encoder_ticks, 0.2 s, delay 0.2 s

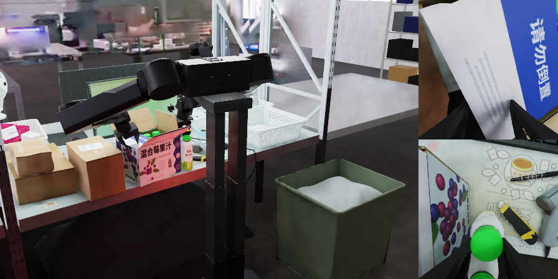R joints -67 22 96 -89 -87 -52 48, 604 -66 181, 31 9 -95, 29 -96 0, 37. L joints 49 -52 -73 107 98 42 -46, 513 209 191, 19 -34 -92, -5 -94 34, 50. Torso joints 17. Base. Camera -1258 722 876, 83 -43 -34, -46 -89 0
1289,2298,3140,1031,1063,1455,2591,37,2602,1457,1219,3266,3162,2527,1520,50,17,0,0,2048

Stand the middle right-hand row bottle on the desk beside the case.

1292,2287,3136,1041,1065,1462,2587,26,2590,1460,1212,3264,3162,2525,1521,50,17,0,0,2048
